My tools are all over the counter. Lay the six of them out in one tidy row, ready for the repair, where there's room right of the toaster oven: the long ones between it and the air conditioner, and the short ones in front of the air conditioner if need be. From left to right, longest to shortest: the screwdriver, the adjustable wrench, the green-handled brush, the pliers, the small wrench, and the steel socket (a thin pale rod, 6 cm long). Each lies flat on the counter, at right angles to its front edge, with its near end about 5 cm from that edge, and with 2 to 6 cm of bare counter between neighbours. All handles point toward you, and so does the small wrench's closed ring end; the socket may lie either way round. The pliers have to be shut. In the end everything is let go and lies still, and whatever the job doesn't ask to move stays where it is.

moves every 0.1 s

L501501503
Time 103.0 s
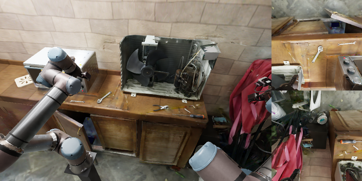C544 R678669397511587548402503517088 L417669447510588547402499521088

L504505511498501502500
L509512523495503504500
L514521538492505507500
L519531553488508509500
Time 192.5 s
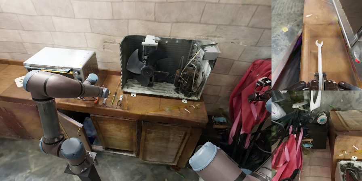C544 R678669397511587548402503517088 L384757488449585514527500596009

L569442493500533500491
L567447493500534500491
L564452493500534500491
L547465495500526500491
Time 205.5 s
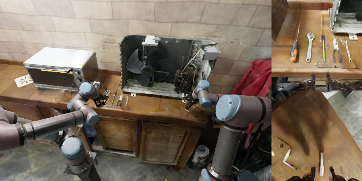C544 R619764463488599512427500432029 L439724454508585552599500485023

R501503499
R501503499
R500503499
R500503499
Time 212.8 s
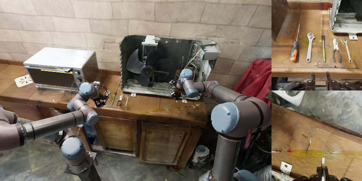C544 R589739467498598518402501482007 L439724454508585552599500485023

R470502517499503500493
R448504527499506501493
R426508534499508500493
R405513538499511500493
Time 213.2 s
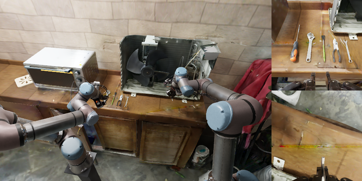C544 R581740473498598518401501485007 L439724454508585552599500485023

R386519537499512500493
R371525531499514500493
R397521521499511500493
R390526513499511500493
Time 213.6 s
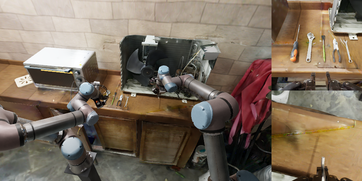C544 R552745483500599517400501496007 L439724454508585552599500485023

R384530503500511500493
R374536495500512500493
R400529492500510500493
R401532485500510500493
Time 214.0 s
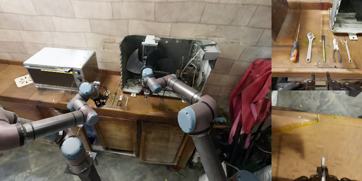C544 R525753485501599517400500505007 L439724454508585552599500485023

R406533478500510500493
R410533474501509500493
R419531473501508500493
R438524477501506500493
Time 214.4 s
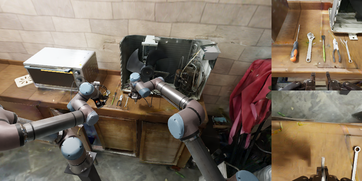C544 R503760481503599517401500513007 L439724454508585552599500485023

R459516483500504500493
R476510489
R488505494
R494503496
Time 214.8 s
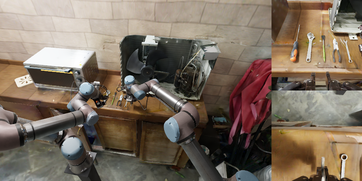C544 R496763478503599517401500515007 L439724454508585552599500485023

R497501498
hold
hold
hold
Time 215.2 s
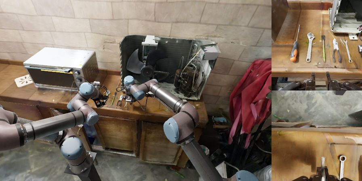C544 R495764477503599517401500515007 L439724454508585552599500485023

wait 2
R501505503
R502510506
R502515506
R502518506
R501517504
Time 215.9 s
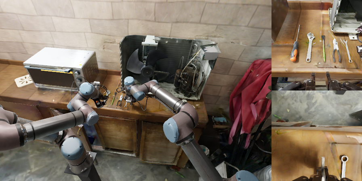C544 R495766478503599517401500515007 L439724454508585552599500485023

R500516503
R501514501
R501512501
R501509500500500500514
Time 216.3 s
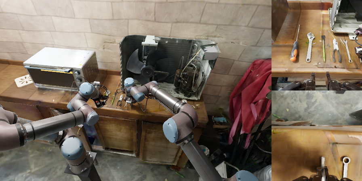C544 R495769479503599517401500515007 L439724454508585552599500485023

R501506500500500500514
R501504500500500500514
R501503500500500500514
R501502500
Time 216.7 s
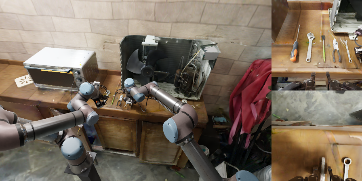C544 R495771479503599517401500515021 L439724454508585552599500485023

hold
hold
hold
R500498501
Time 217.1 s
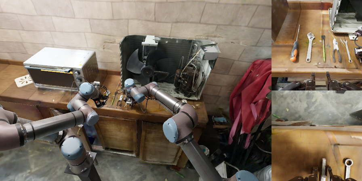C544 R496772479503599517401500515021 L439724454508585552599500485023

R499497501
R499497501
R499497500
R499490500
R499484500
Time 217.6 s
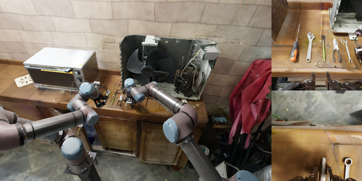C544 R496771479503599517401500515021 L439724454508585552599500485023

R507469493500500500540
R515457485500500500540
R527450474500500500540
R538448465499500500540
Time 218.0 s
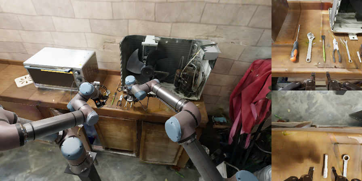C544 R497762477503598517401500515036 L439724454508585552599500485023

R544447460507500499540
R549448456515500498536
R552449454517500498527
R553450451517500498527
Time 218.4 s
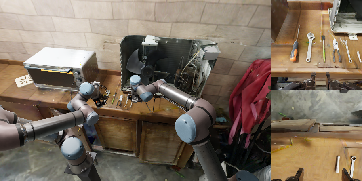C544 R507749467504597524401500515075 L439724454508585552599500485023

R550455454512500498513
R546460457507500499500
R533473468504500499500
R522483479
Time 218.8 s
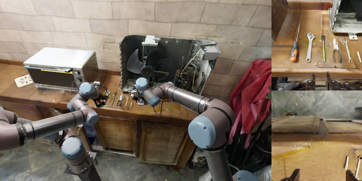C544 R519737456505594533401500515088 L439724454508585552599500485023

R512492488
R506498494
R503500497
R502502498
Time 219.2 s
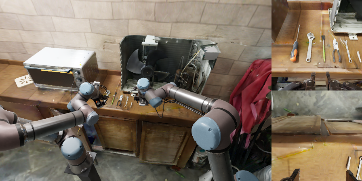C544 R521735454506594534401500515088 L439724454508585552599500485023

R501502499
hold
hold
hold
hold
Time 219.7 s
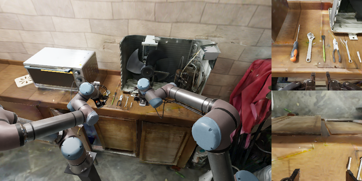C544 R522736453506594534401500515088 L439724454508585552599500485023

L500500500500500500540
L500500500500500500540
L500500500500500500540
L500500500500500500540
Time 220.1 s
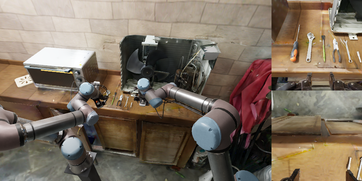C544 R522736453506594534401500515088 L439724454508585552599500485045

L500500500500500500540
L500500500500500500536
L500500500500500500525
L500500500500500500524
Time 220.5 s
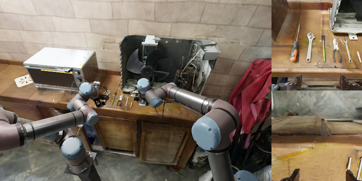C544 R521736453506594534401500515088 L439724454508585552599500485077

L500500500500500500511
hold
hold
hold
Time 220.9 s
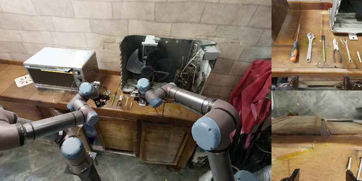C544 R521736453506594534401500515088 L439724454508585552599500485088

hold
hold
hold
hold
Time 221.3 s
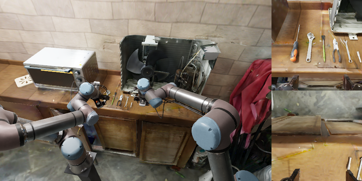C544 R521736453506594534401500515088 L439724454508585552599500485088

hold
hold
hold
hold
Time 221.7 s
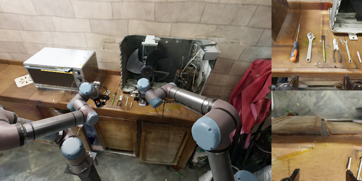C544 R521736453506594534401500515088 L439724454508585552599500485088

done
